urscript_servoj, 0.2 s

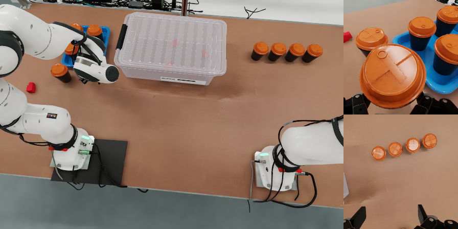R joints -5 1 -3 -82 1 80 1, 529 -591 527, -4 0 -100, -15 -99 1, 89. L joints 0 1 -27 -160 78 127 -153, 376 530 101, 38 68 -63, 86 -50 -2, 72. Camera -202 -2 1038, 37 2 -93, 9 -100 1
servoj([-0.0813, 0.0089, -0.0533, -1.4268, 0.0099, 1.4002, 0.0244]) # right
rq_move(2) # right
servoj([0.0054, 0.0101, -0.4626, -2.7900, 1.3673, 2.2143, -2.6778]) # left
rq_move(49) # left

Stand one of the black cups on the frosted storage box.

servoj([-0.0273, -0.3086, -0.4674, -2.8479, 1.1346, 2.2647, -2.3794]) # left
rq_move(162) # left
